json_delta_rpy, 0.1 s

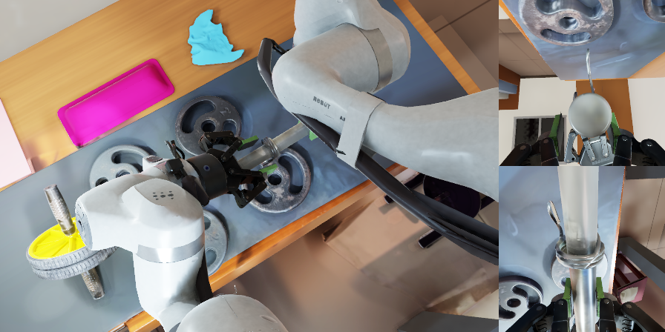R 585 -137 163, -24 11 -96, -97 1 24, 28. L 581 -24 180, 0 -83 -56, 100 0 0, 55. Camera 390 119 1005, 22 -14 -97, -53 -85 0

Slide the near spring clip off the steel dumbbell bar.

{"right": {"grip": 0.00}, "left": {"position": {"x": 0.3, "y": -2.2, "z": -0.8}, "rotation": {"roll": -0.2, "pitch": 0.0, "yaw": 0.0}, "grip": 0.64}}
